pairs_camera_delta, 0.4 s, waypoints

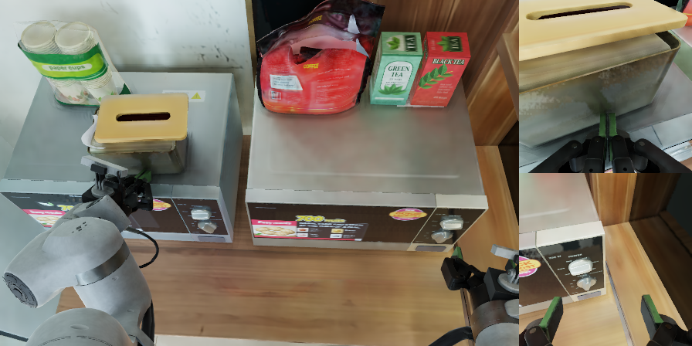R 421 159 842, 25 -44 86, 96 21 -18, 85. L -241 8 933, 32 -49 81, 94 27 -21, 0. Camera 1122, -6 -48 -88

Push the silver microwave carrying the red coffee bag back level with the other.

R: position x=+0 y=+0 z=+0 rotation rx=+0.0 ry=+0.0 rz=-0.1 | L: position x=-57 y=+28 z=-18 rotation rx=+0.8 ry=+0.3 rz=-0.4 grip=+1
